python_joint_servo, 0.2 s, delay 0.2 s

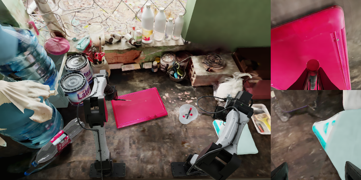R joints -39 76 71 -63 0 -15, 229 -414 203, 29 -23 -93, -42 -90 9, 69. L joints 4 129 109 -70 19 -81, 439 203 79, 2 -33 -95, 100 -8 5, 12. Camera -115 49 984, 57 2 -82, -1 -100 -3
right.servo_j([-0.681, 1.320, 1.236, -1.105, -0.003, -0.258])
right.gripper.move(0.069)
left.servo_j([0.068, 2.255, 1.897, -1.217, 0.335, -1.419])
left.gripper.move(0.012)

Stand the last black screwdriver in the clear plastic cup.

right.gripper.move(0.070)
left.servo_j([-0.081, 2.000, 1.764, -1.122, 0.262, -1.265])
left.gripper.move(0.000)
